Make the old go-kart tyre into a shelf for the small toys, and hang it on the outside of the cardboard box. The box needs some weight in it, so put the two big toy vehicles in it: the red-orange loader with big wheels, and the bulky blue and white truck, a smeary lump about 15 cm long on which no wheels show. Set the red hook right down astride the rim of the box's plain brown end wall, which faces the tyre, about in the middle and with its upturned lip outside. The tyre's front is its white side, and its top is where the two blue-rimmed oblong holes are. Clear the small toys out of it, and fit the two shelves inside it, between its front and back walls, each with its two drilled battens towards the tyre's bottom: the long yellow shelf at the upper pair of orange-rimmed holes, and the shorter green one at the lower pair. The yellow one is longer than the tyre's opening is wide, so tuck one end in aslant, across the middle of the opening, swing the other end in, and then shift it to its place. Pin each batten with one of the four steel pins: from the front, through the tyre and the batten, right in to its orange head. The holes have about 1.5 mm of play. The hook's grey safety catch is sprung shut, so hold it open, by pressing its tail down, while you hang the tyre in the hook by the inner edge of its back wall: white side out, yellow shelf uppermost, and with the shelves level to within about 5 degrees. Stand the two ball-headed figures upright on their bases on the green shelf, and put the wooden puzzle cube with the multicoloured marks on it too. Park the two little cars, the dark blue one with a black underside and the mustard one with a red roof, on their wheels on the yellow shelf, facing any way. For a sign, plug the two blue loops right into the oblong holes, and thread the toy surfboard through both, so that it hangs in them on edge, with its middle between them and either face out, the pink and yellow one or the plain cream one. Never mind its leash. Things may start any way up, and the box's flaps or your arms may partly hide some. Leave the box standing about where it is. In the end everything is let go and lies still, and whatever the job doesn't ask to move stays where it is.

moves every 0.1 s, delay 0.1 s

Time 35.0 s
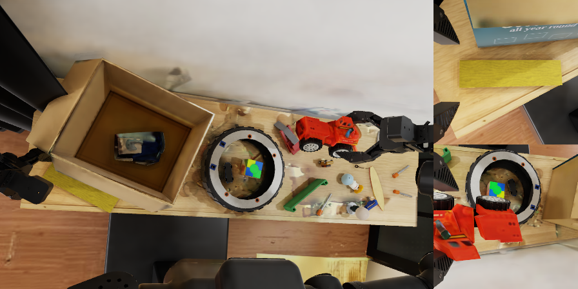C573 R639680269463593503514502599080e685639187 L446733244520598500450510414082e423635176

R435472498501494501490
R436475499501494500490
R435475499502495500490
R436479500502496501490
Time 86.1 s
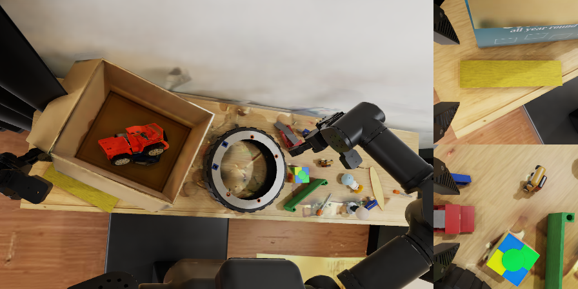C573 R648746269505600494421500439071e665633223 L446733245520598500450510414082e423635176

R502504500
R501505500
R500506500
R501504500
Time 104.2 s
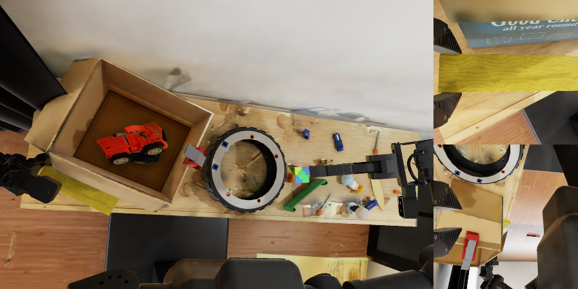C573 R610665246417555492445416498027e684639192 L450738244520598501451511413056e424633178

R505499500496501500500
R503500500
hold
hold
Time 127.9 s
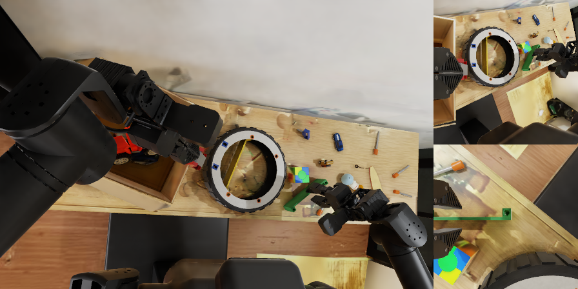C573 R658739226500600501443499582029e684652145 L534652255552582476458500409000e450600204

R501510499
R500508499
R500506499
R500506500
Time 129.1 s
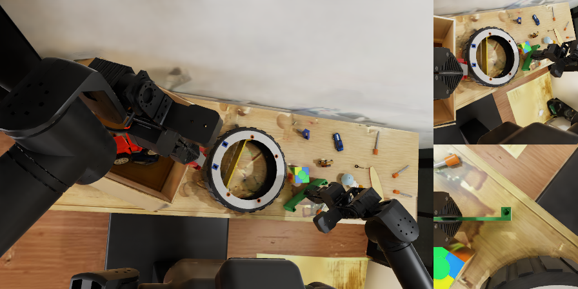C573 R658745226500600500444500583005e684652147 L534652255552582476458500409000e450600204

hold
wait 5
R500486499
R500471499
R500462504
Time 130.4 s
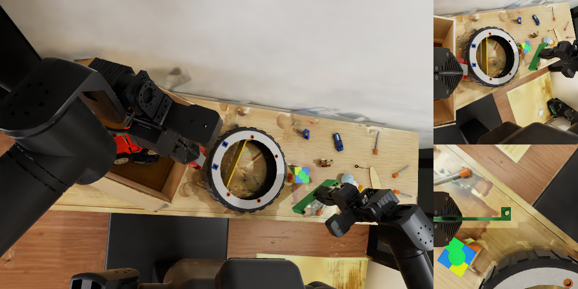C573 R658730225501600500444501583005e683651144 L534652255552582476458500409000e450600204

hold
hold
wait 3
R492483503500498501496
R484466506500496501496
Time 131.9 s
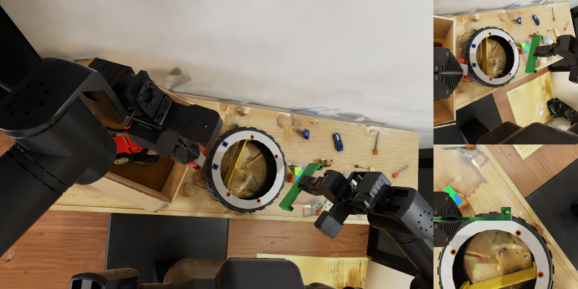C573 R630707236500600500424500565005e688649170 L534652255552582476458500409000e450600204

R449509519500486500496
R454516517500487500496
R465519512500490500496e484517542
R474519508500493500496e486515530
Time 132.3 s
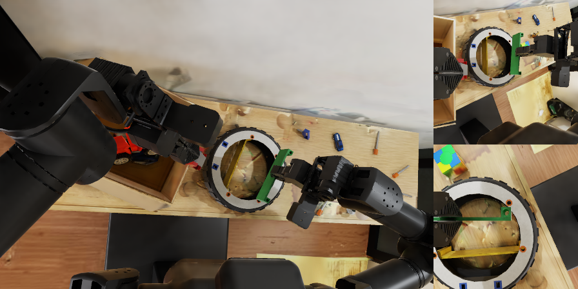C573 R609710244500600500412500548005e684653197 L534652255552582476458500409000e450600204

R483515505499496500496
R489511504499497500496
R494507503
R497504501
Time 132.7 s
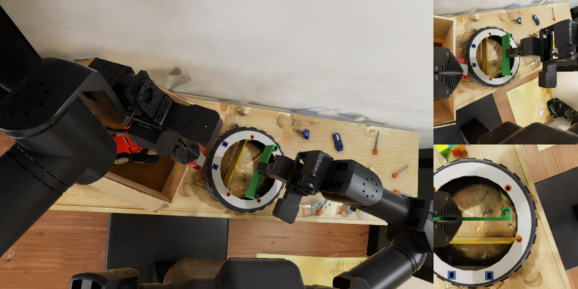C573 R600716247500600500409500541005e679657206 L534652255552582476458500409000e450600204

R499502501e500492502
Re500492501
R503499501
R502500501
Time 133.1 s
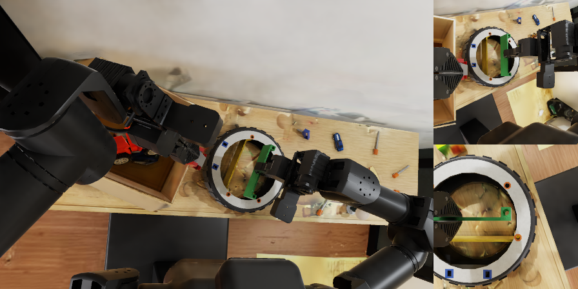C573 R599717247500600500409500541005e679656207 L534652255552582476458500409000e450600204

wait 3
R501515500
R501530500
R501526497
R501524497
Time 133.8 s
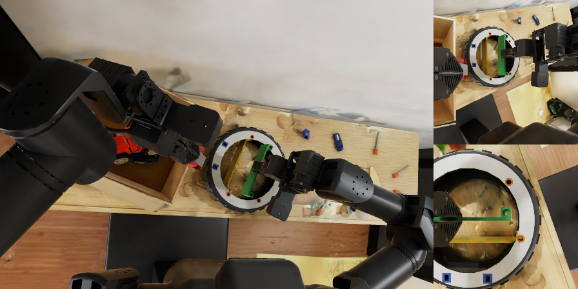C573 R600724247500600501409499541005e679658207 L534652255552582476458500409000e450600204

R501525500
R501526497
R501515498
R501512497e500498501
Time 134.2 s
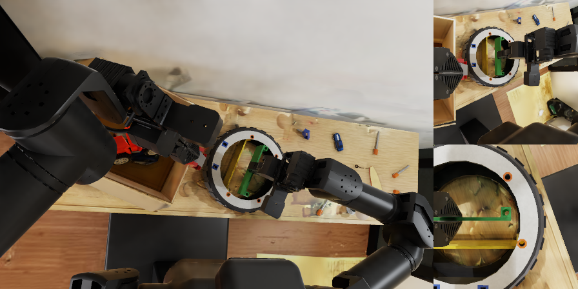C573 R600733247500600500409500541005e679661206 L534652255552582476458500409000e450600204

R502512499e500497501
R504512499
R503510500
R502506499
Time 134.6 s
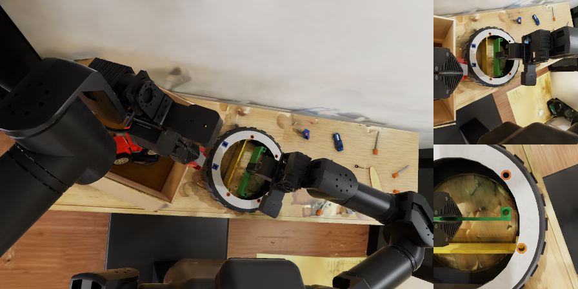C573 R600737247500600500409500541005e679661206 L534652255552582476458500409000e450600204

R502505499
R502505500
R502506499
R502506499
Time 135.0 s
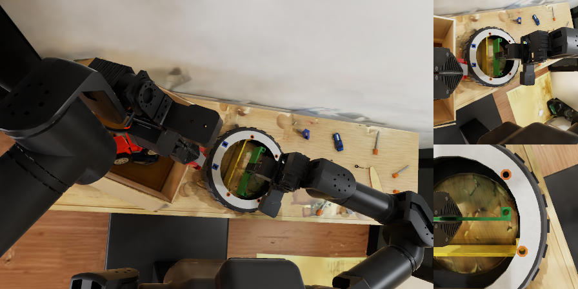C573 R601739246500600500409500541005e679661206 L534652255552582476458500409000e450600204

R502506499
R502505499
R501503499
R501502500
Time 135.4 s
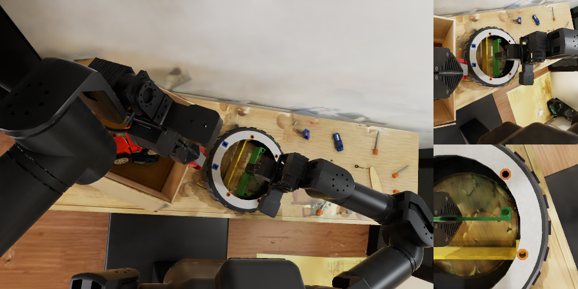C573 R601741246500600500409500541005e679662206 L534652255552582476458500409000e450600204

hold
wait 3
R507500496
R514500493
R517501492
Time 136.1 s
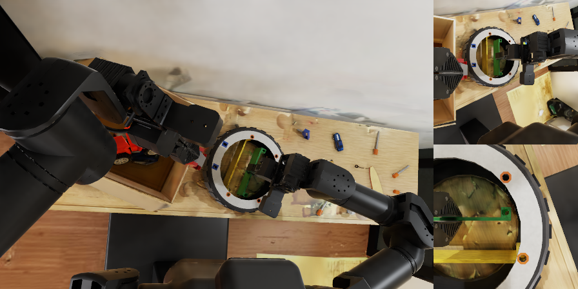C573 R603741245500600500409500541005e680661204 L534652255552582476458500409000e450600204

R514501493499499500496
R510500495
R509500497
R508500497
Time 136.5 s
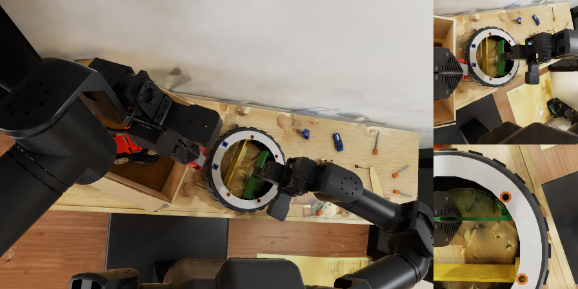C573 R608742243500600499408500540005e682660199 L534652255552582476458500409000e450600204

R507500497
R505500497
R504500498
R504500498
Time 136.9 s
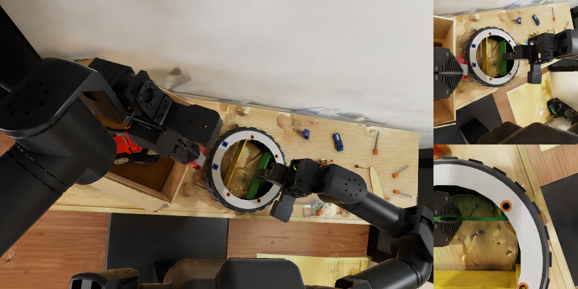C573 R611742242500600499408500540005e684659196 L534652255552582476458500409000e450600204

R505500498
R504500498
R502500499
hold
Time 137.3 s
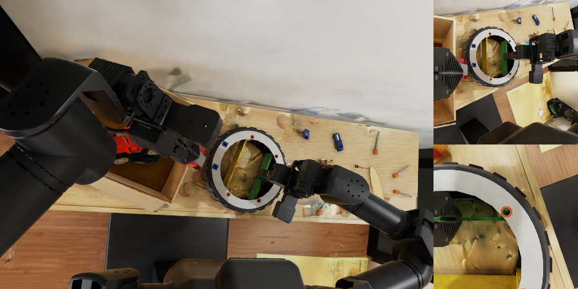C573 R613742241500600499409500540005e684659194 L534652255552582476458500409000e450600204

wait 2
R500500499500500500514
R500500499500500500512
R500500500500500500510
hold
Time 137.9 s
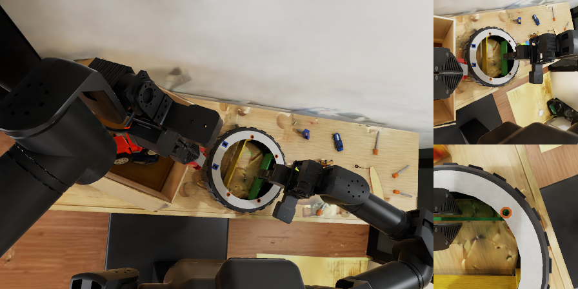C573 R613742241500600499408500540013e684659194 L534652255552582476458500409000e450600204

hold
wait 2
R500495500
R500490500
R500486501
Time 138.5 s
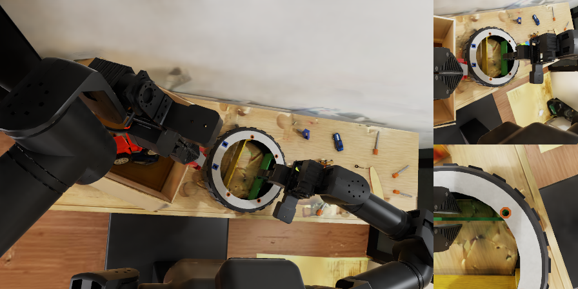C573 R613741241500600499409500540016e684659194 L534652255552582476458500409000e450600204

R500485501
R500480501
R500475501
R500462502
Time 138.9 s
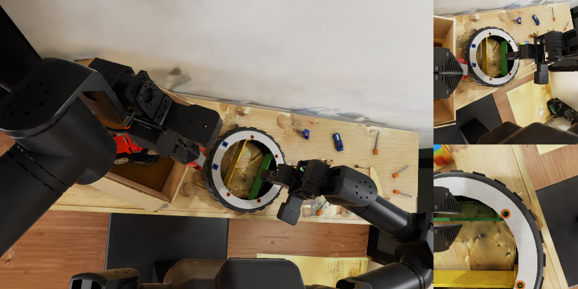C573 R613735241500600498409500540016e685657193 L534652255552582476458500409000e450600204

R500451502
R499467504
R500489505
R500499500
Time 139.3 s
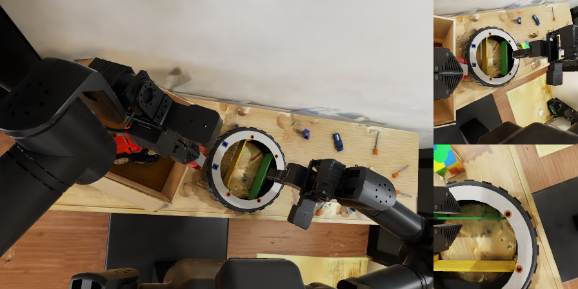C573 R613721241500600499408500540016e685654192 L534652255552582476458500409000e450600204

hold
R507500494501501499526
R514501489502501498526
R523503482504502497519
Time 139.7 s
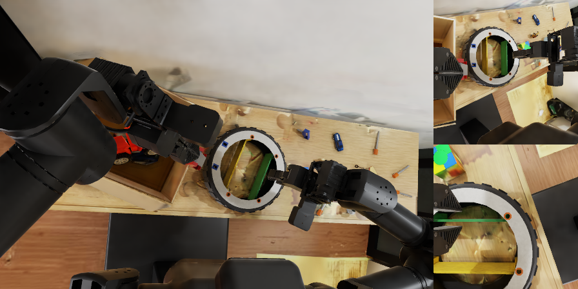C573 R615721240501600500409500541029e686653188 L534652255552582476458500409000e450600204

R529504476505502497507
R538505467506503496500
R545506463507504495500
R548507460507505495500
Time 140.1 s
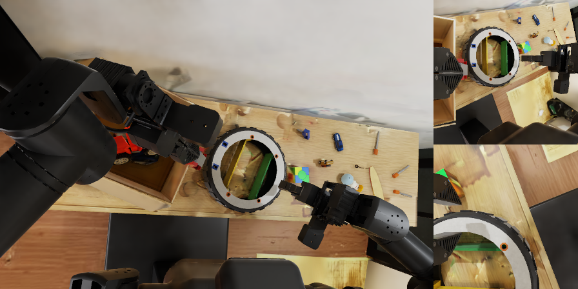C573 R628722230506599509410501543041e687650166 L534652255552582476458500409000e450600204

R548507459507505496500
R549506458506505495500e458472412
R551506457507505495500e447473419
R554507455508506493500
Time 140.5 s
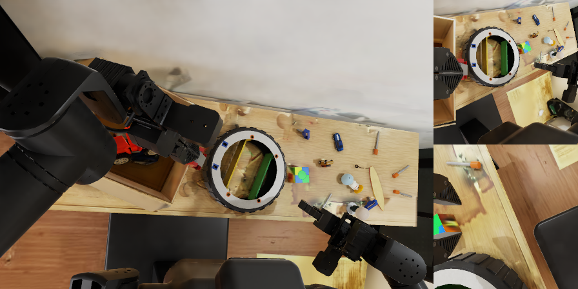C573 R647725215513597521412501547041e674645130 L534652255552582476458500409000e450600204

R555508455509508493500
R541511468514509491500
R528513479518510489500
R506509492515507494500
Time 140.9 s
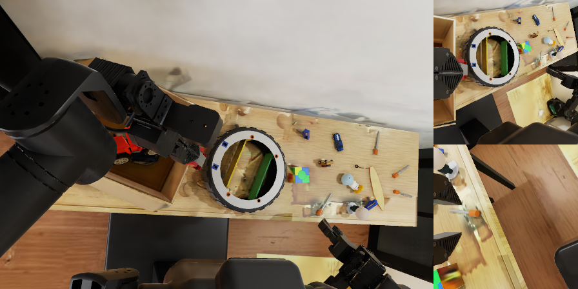C573 R668730199528590534417505555041e646649104 L534652255552582476458500409000e450600204

R499505500510506497500
R499503503507503497500e465520496
R498504502507503497500e473479494
R498504501506503497500
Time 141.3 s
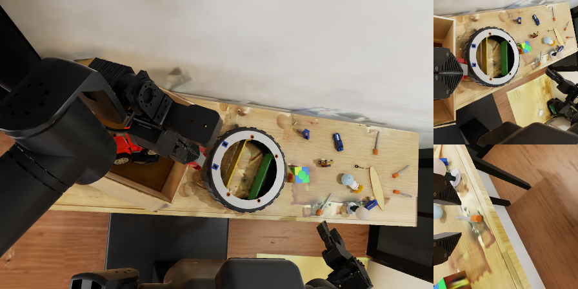C573 R670732199537581545421502561041e624660097 L534652255552582476458500409000e450600204

R493509494503502498500e496433500
R494508494503502498500e500453503
R492508494502502500500
R495506497
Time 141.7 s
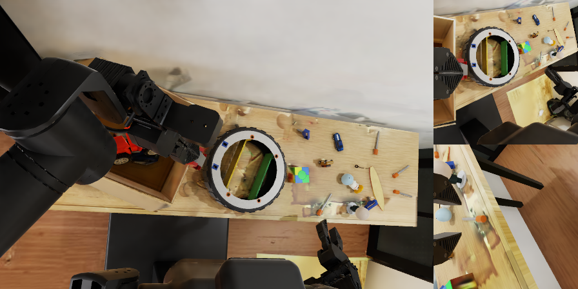C573 R670733199542576550423501564041e620642096 L534652255552582476458500409000e450600204

R498503500502501500500e505488503
Re510483504
R497503497
R499501498
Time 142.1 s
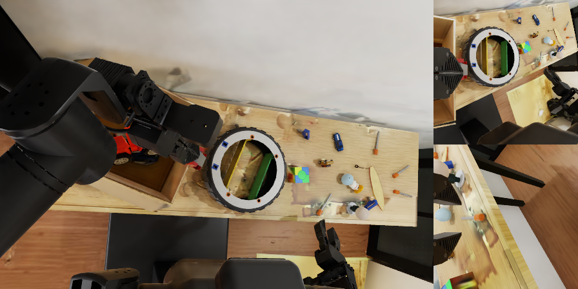C573 R669734199543574551424500565041e622637097 L534652255552582476458500409000e450600204

Re505495502
Re505495502
hold
hold
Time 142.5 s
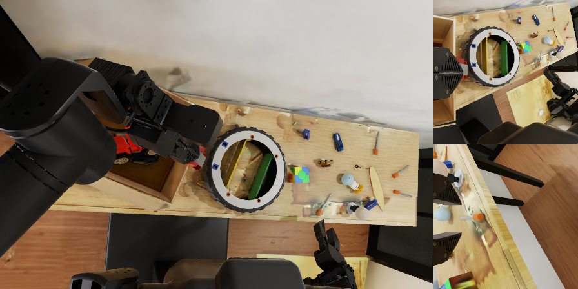C573 R669734198543575551424500565041e623636098 L534652255552582476458500409000e450600204

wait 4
R506513506
R512524512500499499500
R507517512e538508507
R505514510501498501500e537499511
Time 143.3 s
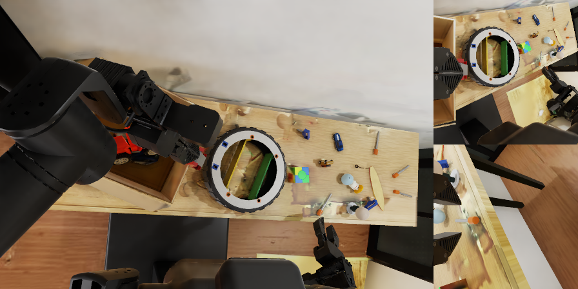C573 R672739201544574551424501565041e630641098 L534652255552582476458500409000e450600204

R505519506
R508518507
R505511508e519507507
R503509506e518503507
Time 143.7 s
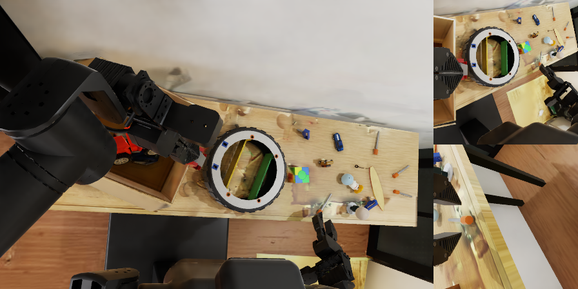C573 R675745204543574552423500564041e641644101 L534652255552582476458500409000e450600204

R502509504
R503508504
R502505505
R501504504
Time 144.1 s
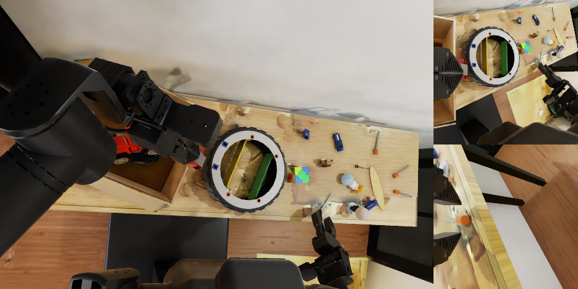C573 R676749205543574552423500563041e646646103 L534652255552582476458500409000e450600204

R501504503
R502504503
R502504503
R501504503
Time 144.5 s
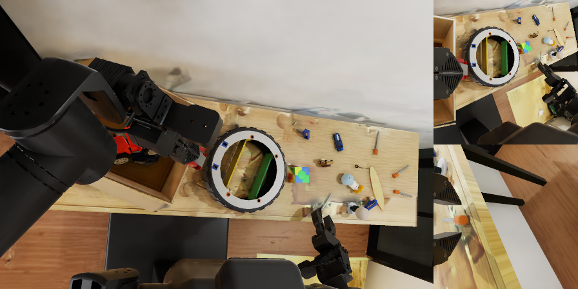C573 R677750207543574552423500563041e648648104 L534652255552582476458500409000e450600204

R500503502500499500460
R499501501500499500460
R499500500500500500470
R499500500500500500487
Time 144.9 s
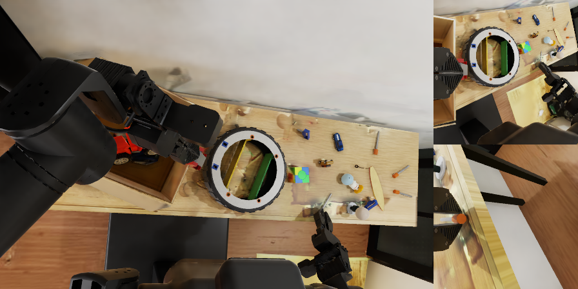C573 R677751207543574552422501563014e649649104 L534652255552582476458500409000e450600204

R499500500500500500487
R499500501500500501487
hold
hold
hold
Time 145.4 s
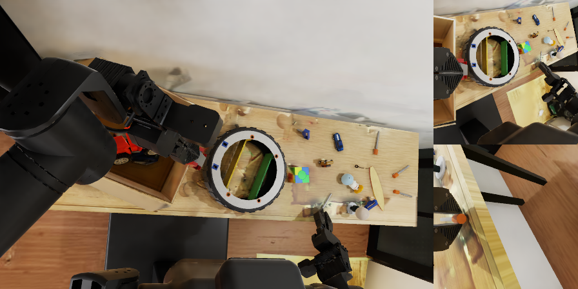C573 R677751207542574552422500563014e649649104 L534652255552582476458500409000e450600204

hold
R499486500
R499471500
R501463500
R502462500
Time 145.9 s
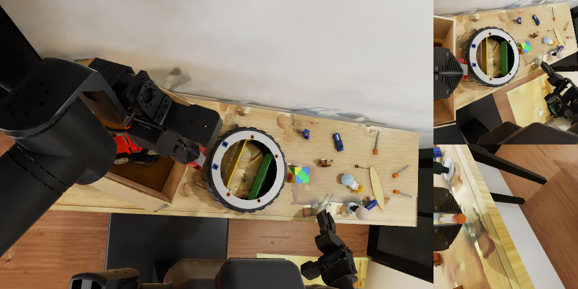C573 R677744207541575552422499563014e647643104 L534652255552582476458500409000e450600204

R502477500e496472504
R502492500e502485504
hold
hold
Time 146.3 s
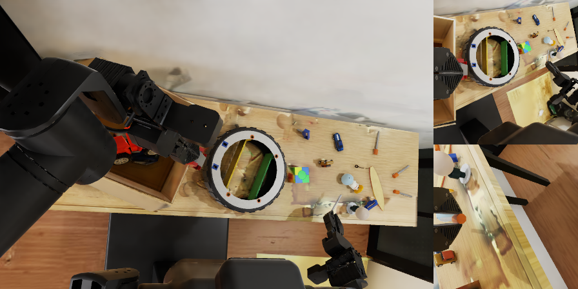C573 R677736207542575552422500563014e646634105 L534652255552582476458500409000e450600204

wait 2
R496493501498500502490
R493486501495500504490
R490475503492500506490
R488469503489500508490
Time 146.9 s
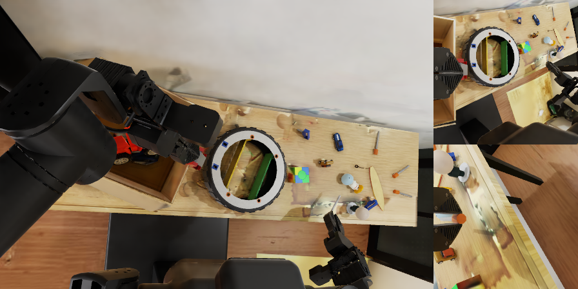C573 R675734207539578549423499564014e647630107 L534652255552582476458500409000e450600204

R484460506485499510490
R481453507482499512490
R477449510480498514490e510444555
R472447512478498517490e511448564
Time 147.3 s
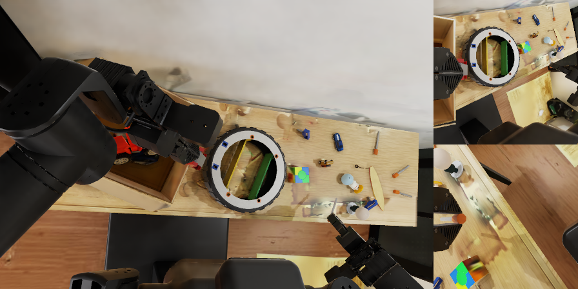C573 R665719208521594528425497566014e651609122 L534652255552582476458500409000e450600204

R469453513477499518490e515458571
R470463513478499517490
R467477511478500517490
R464487511478501518490
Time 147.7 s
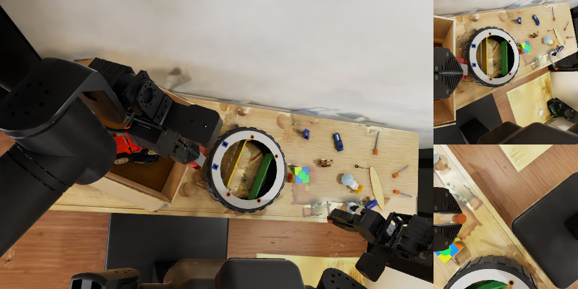C573 R650702211494600496426498567014e656595148 L534652255552582476458500409000e450600204

R457496510477500518490
R453501511477500518490
R445502512479500517490
R440502513480501516490
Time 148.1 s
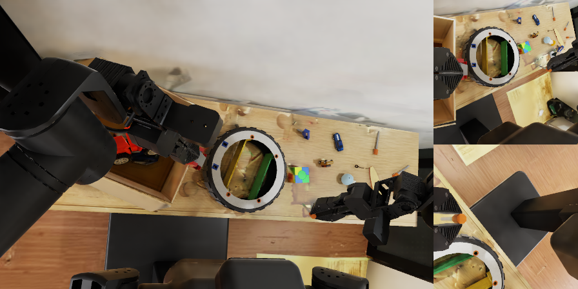C573 R631699216467588466428499569014e661594178 L534652255552582476458500409000e450600204

R437503513485500512490
R438505512490499508490
R442507511494499505490e490510536
R448511510496499503490e491512532
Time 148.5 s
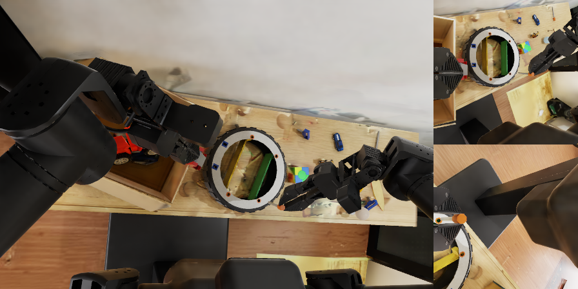C573 R606700223454575452429501570014e659599200 L534652255552582476458500409000e450600204

R454513509497499503490
R460515507498498502490
R469515506
R474513505
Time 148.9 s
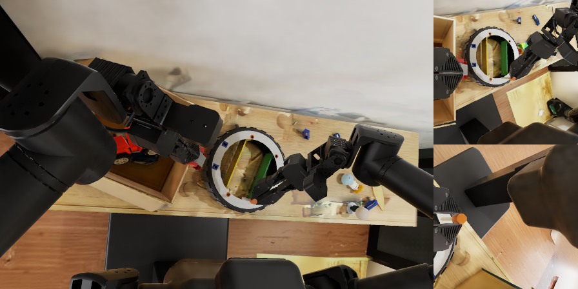C573 R588705226452571449428501570014e654603212 L534652255552582476458500409000e450600204

R482509504
R488506503e497506509
R493504503e500505505
R495502501
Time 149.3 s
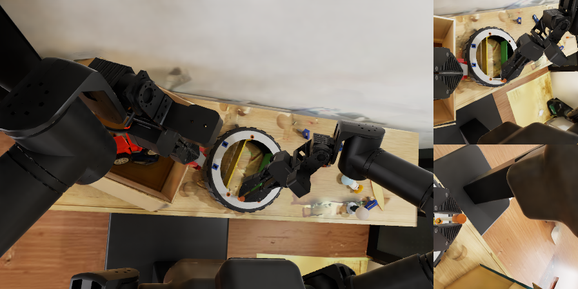C573 R582709228452571449428501569014e651605217 L534652255552582476458500409000e450600204

R498501501
hold
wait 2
R499502501500500500509
R500504501
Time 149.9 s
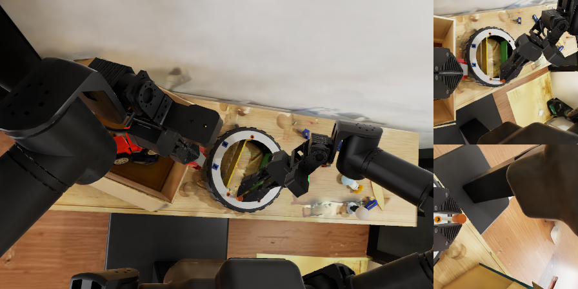C573 R581709228452571449428501569014e651606218 L534652255552582476458500409000e450600204

R501505501
R500504501
R500504501
R500505501
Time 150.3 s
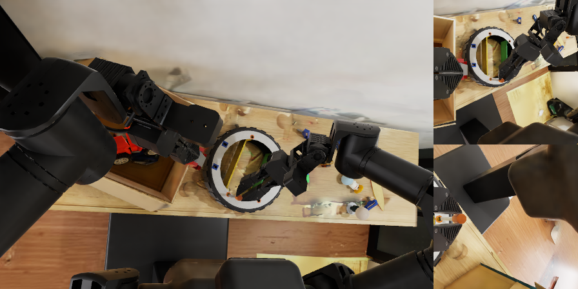C573 R581711228452571449428501569015e651607219 L534652255552582476458500409000e450600204

R500505501
R500503501
R500504500
R500505500
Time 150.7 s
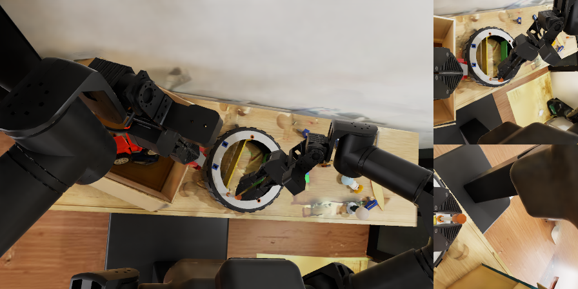C573 R581713228452571449428501569015e651608220 L534652255552582476458500409000e450600204

R500504500
R500504501
R500505501
R500504500
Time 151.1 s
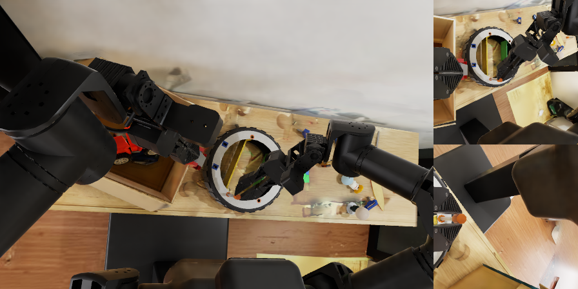C573 R581714228452571449428501569015e651609221 L534652255552582476458500409000e450600204

R500504500
R500505500
R500505500
R500504500
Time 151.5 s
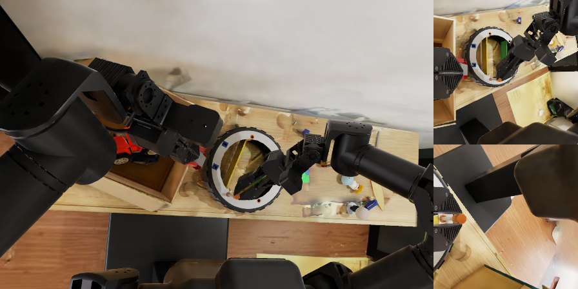C573 R581716228452571449428501569015e651610222 L534652255552582476458500409000e450600204

R500505500
R500504500
R500504500
R500505500
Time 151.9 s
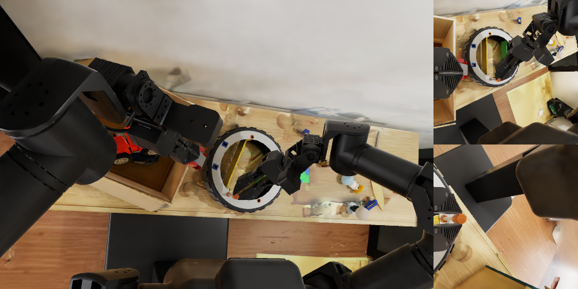C573 R581718228452571449428501569015e651611223 L534652255552582476458500409000e450600204

R500505500
R500505500
R500505500
R500505500
